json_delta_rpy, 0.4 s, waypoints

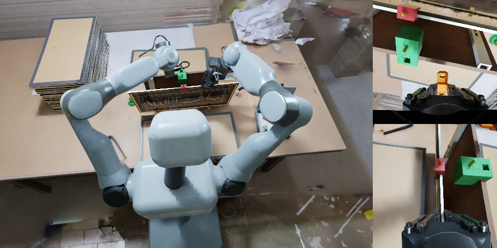R 499 -162 315, 18 41 -89, 98 1 20, 10. L 602 11 390, 60 4 -80, -19 98 -9, 20. Camera -193 -37 1215, 47 -3 -88, -9 -100 -1

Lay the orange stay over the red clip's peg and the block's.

{"right": {"position": {"x": 0.3, "y": 0.3, "z": 0.1}, "grip": 0.00}, "left": {"position": {"x": -66.9, "y": -68.0, "z": 13.2}, "rotation": {"roll": -1.3, "pitch": -2.4, "yaw": -5.5}, "grip": 0.00}}
